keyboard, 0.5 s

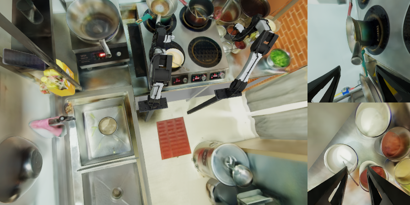R 814 1041 844, -20 96 21, 64 -4 77, 45. L 117 872 741, 0 29 96, -10 95 -29, 80. Camera 1382, 10 97 23, 100 -10 0

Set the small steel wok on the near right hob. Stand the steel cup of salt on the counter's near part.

R> r1 x1 L> f1
